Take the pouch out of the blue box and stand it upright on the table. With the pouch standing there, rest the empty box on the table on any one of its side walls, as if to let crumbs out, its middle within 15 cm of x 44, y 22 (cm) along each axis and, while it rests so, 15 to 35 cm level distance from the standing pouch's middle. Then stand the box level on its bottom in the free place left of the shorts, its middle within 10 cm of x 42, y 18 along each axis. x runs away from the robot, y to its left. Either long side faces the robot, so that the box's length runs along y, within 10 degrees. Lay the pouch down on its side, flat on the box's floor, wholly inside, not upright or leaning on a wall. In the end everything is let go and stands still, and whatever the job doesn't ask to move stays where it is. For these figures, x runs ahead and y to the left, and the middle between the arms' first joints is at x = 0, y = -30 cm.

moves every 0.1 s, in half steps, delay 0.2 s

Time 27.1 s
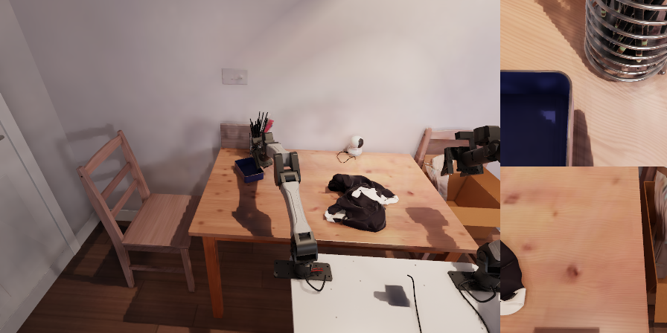C533 R702651474505569572600499494074 L512702562471569566591500541040

L486504496
L490504498
L498504499
L504504500
L506504501
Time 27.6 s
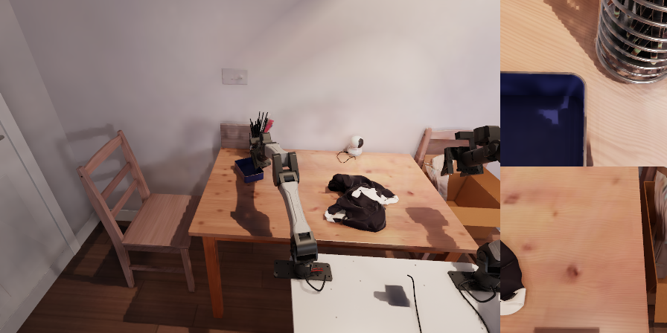C533 R702651474505569572600499494074 L510702561471569566591499541040

L504502500
L504502500
L504502500
L504502500
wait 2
L500502500500500500460
L500502500500500500460
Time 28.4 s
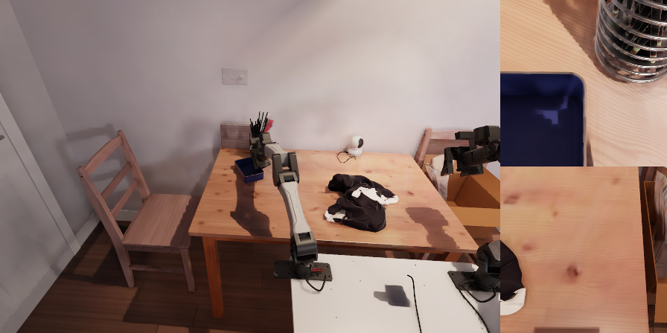C533 R702651474505569572600499494074 L510702561471570566592500540040

L500502500500500500474
hold
hold
hold
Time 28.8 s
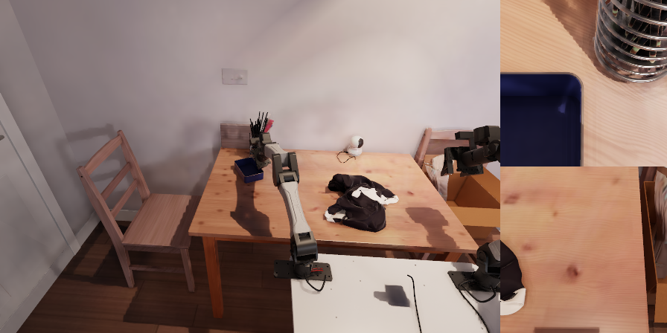C533 R702651474505569572600499494074 L510702561472570566592500540001

hold
L498482490
L496462480
L495442469
L495420460
L495420469
L491420481
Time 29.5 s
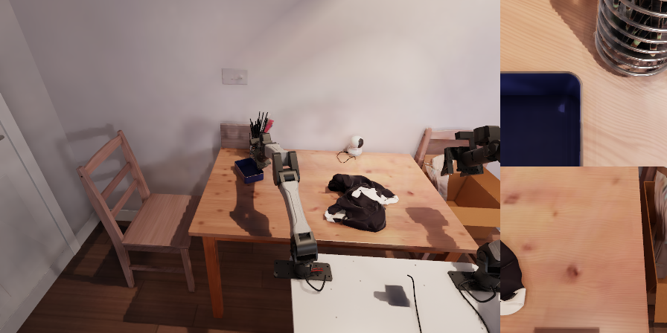C533 R702651474505569572600499494074 L510702559472571565592500540001

L491422491508500502500
L489422495508500502500
L488422497508500502500
L488422497508498502500
